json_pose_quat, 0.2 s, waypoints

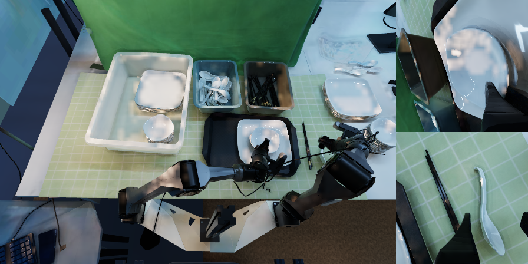R 256 -520 74, 38 -18 -91, -43 -90 -1, 69. L 248 -223 56, 68 -28 -68, -61 30 -74, 13. Camera -136 46 925, 47 1 -88, 2 -100 0
{"right": {"position": [0.256, -0.520, 0.074], "rotation": [0.044, 0.952, -0.219, 0.208], "gripper": 0.069}, "left": {"position": [0.248, -0.223, 0.056], "rotation": [0.230, -0.491, 0.773, -0.330], "gripper": 0.013}}

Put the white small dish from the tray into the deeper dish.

{"right": {"gripper": 0.070}, "left": {"position": [0.238, -0.216, 0.070], "rotation": [0.231, -0.491, 0.774, -0.326]}}
